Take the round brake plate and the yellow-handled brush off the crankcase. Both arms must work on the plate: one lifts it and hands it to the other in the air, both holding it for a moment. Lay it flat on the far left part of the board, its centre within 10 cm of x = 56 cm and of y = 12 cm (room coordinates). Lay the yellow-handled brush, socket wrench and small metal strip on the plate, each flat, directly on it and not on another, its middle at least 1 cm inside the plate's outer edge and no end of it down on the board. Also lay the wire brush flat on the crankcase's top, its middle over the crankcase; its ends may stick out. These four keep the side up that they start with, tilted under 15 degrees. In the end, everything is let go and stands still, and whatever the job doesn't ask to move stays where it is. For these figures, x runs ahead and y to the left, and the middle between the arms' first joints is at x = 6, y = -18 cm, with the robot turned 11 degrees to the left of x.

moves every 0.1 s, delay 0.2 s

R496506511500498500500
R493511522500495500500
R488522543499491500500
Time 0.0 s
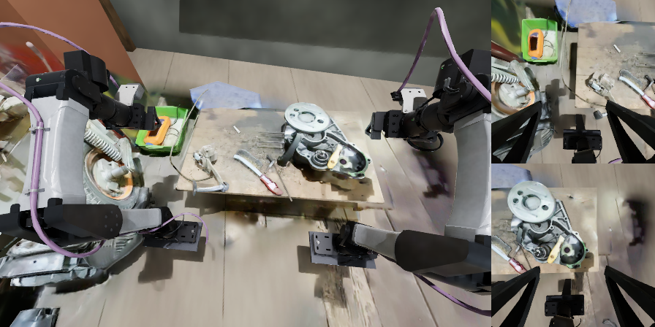C560 R593607333502589546599503489090 L415609350502589545600501493090

R483530559499488500500
R481533570500486500500
R480532573502486500500
R480528574504485500500
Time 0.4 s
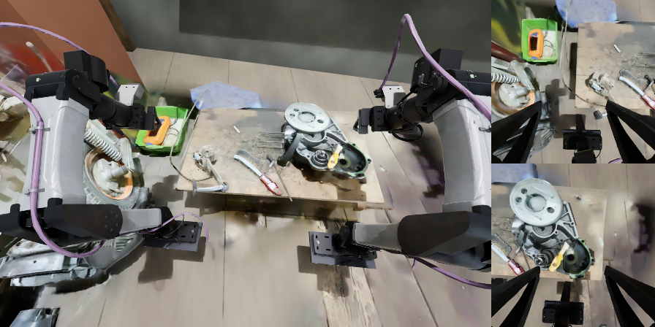C560 R588617348496591542600504501090 L415609350502589545600501493090

R478522577506484500500
R477519578507484500500
R475521577506483501500
R476522570504484501495
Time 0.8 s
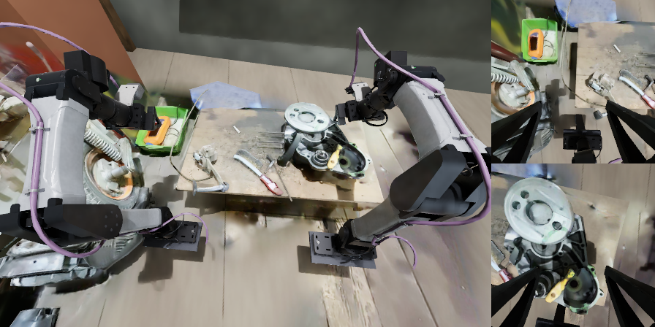C560 R583629370491592539599504515090 L415609350502589545600501493090

R477522564503484501495
R481515548503487501500
R484510534502489502500
R488504517501493502500
